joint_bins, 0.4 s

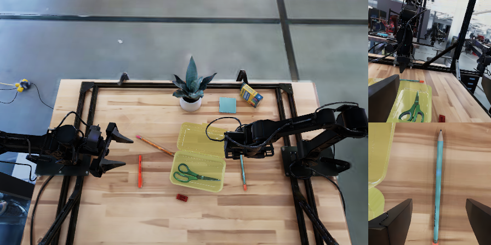R joints -1 86 48 -52 0 85, 5 -227 67, 0 0 -100, 5 -100 0, 51. L joints -2 11 2 13 7 -12, -34 209 232, -17 -98 6, -96 17 20, 80. Camera -301 26 1046, 42 -1 -91, 0 -100 1

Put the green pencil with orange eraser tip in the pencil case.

130 134 117 145 128 132 97 128 128 128 128 128 128 255
